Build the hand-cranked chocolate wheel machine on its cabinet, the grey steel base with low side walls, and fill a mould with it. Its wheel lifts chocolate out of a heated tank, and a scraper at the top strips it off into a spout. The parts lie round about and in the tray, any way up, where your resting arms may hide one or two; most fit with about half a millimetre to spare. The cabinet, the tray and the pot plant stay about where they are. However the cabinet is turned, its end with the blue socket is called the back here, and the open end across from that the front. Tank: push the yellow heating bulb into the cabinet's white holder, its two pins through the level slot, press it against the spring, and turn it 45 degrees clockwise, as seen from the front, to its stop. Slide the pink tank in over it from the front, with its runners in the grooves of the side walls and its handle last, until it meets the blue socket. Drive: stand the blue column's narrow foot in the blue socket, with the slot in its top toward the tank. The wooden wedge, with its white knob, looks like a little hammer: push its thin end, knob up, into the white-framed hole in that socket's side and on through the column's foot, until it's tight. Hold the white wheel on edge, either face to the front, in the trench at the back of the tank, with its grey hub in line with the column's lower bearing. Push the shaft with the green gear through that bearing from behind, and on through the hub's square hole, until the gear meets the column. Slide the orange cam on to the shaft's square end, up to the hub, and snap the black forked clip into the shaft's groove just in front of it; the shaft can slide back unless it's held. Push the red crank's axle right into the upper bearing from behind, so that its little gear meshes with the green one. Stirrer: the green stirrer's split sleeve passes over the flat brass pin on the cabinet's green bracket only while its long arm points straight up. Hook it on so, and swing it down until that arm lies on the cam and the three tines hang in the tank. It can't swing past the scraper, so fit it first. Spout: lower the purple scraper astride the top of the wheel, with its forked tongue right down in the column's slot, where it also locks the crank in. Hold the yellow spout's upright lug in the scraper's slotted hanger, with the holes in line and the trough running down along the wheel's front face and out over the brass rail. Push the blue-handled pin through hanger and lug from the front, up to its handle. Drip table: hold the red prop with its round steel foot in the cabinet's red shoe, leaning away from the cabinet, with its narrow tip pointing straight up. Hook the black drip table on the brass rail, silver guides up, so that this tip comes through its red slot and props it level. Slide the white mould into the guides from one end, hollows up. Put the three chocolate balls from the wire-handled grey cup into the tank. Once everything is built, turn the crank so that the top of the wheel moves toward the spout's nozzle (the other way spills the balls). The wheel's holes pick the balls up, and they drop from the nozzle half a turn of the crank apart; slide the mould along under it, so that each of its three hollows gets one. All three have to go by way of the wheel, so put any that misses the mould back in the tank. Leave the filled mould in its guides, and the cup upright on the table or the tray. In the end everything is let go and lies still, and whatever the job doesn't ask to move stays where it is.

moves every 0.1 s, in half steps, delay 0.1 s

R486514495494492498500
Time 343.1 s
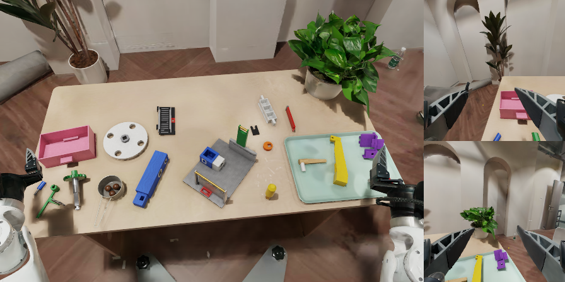C557 R613640334522495597597495478082e572649196 L371654338461518590592513537082e438658214

R470528492488486493500
R461542486485480491460
R451550485481476491460
R471538488486484493472
R469536488486484493491
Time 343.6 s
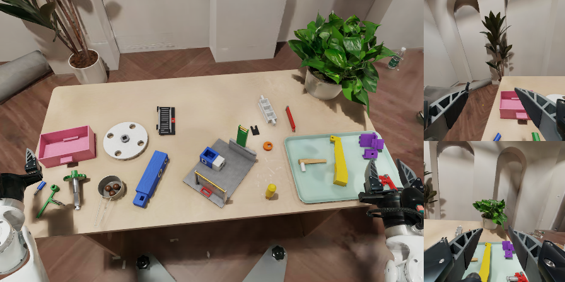C557 R604649331507505600599488494045e576645192 L371654338461518590592513537082e438658214

R457548485483478491500
R465538488484482493500
R467540488485482491500
R455548485483478489500
R465538488486484493500
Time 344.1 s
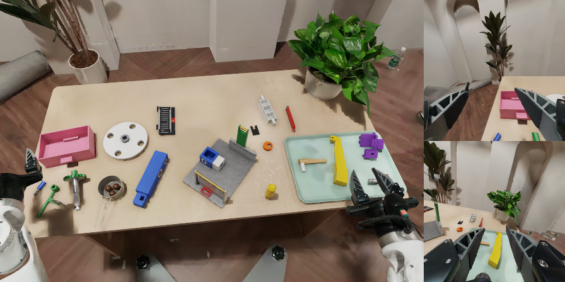C557 R595658328491519598597481513040e581640189 L371654338461518590592513537082e438658214

R465538488484482493500
R455548485481476491500
R467538488486482493500
R465540488486482493500
R455550483481476491500
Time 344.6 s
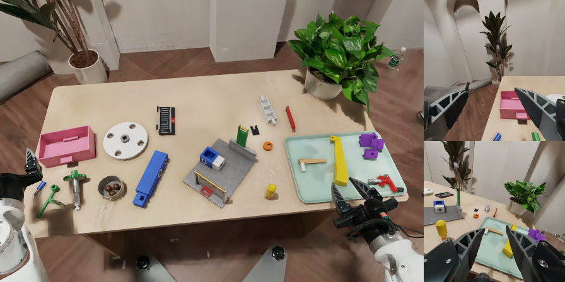C557 R585669325477532592592477532040e588636189 L371654338461518590592513537082e438658214

R465538488484482493500
R467536488487482491500
R455548483483476491500
R465538488486482493500
R465536490487482491500
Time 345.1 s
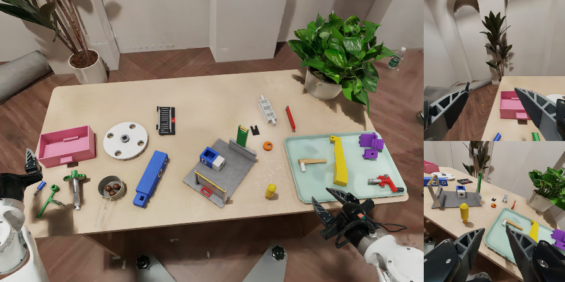C557 R575680322464547580583477551040e596633193 L371654338461518590592513537082e438658214

R457542487485478491500
R465532490488482493500
R472528492488486493500
R474528492488486493500
R476522495492486496500
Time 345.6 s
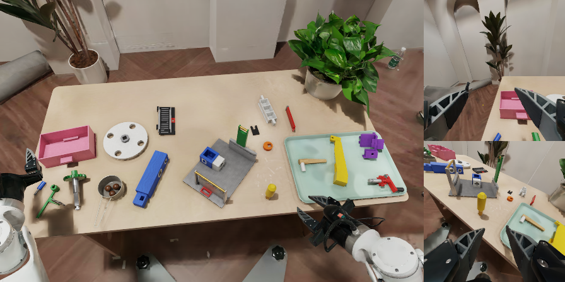C557 R566689318456559567572479566040e602632198 L371654338461518590592513537082e438658214

R480518495492490496500
R488512497494494498500
R488508499498494498500
R490510499496494498500
R490510497496494498500
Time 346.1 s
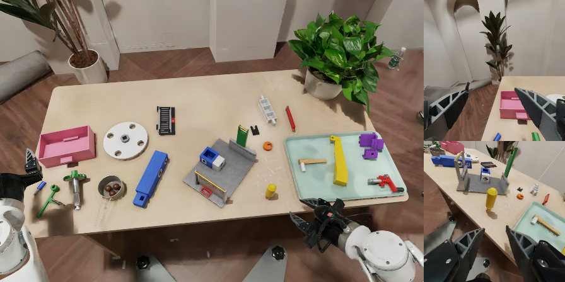C557 R562693317453564561567481572040e605632202 L371654338461518590592513537082e438658214

R490510499496494498500
R490512497496494498500
R492508500498494498500
R496504500
hold
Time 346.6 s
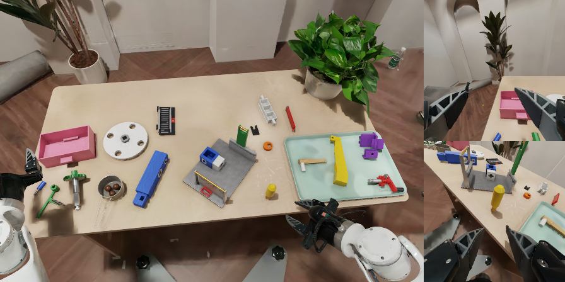C557 R559695316451567556563482576040e607632205 L371654338461518590592513537082e438658214

hold
hold
R498482500497496490500
R498466500493490482500
R494444506494484476500
R496438506492484469500
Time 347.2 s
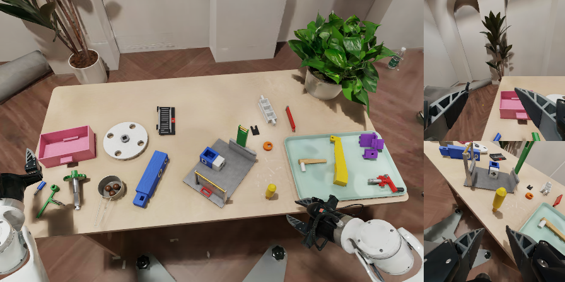C557 R559692316455574551558481579040e610629209 L371654338461518590592513537082e438658214

R494430508494482468500
R492430507494480468500
R491432509494480468500
R489434509492480469500
R487432513494480468500
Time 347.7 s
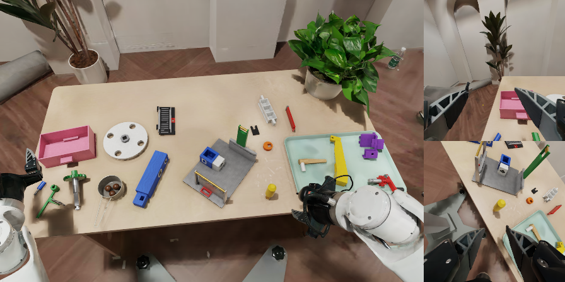C557 R558677316472589537539476589040e621618228 L371654338461518590592513537082e438658214

R487430519496480468500
R482434529498472476500
R490452527501482484500e502432570
R490466525504496492500e503416550
R507476518504502492500e504408534
